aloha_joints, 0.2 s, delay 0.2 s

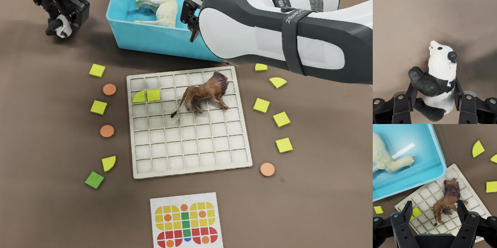R joints 17 18 18 -107 0 134 63, 535 -5 112, 9 17 -98, -44 -87 -19, 72. L joints 9 27 -26 -105 15 130 6, 639 295 28, 2 0 -100, -45 -89 0, 49. Camera -2 1 860, 46 3 -89, 7 -100 0
[0.158, 0.479, -0.460, -1.824, 0.266, 2.272, 0.108, 0.56, 0.301, 0.321, 0.315, -1.861, -0.008, 2.335, 1.107, 0.82]

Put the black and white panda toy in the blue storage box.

[0.170, 0.397, -0.536, -1.662, 0.211, 2.102, 0.291, 0.09, 0.292, 0.275, 0.315, -2.005, 0.022, 2.431, 1.170, 0.82]
